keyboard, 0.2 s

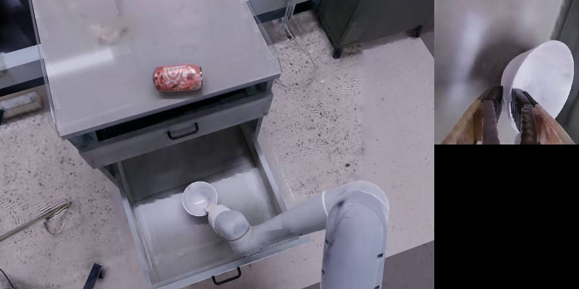R -27 1262 240, -35 85 40, -53 -53 66, 7. Camera 829, 0 93 36, 100 0 0

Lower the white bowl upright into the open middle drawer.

> r2 x7
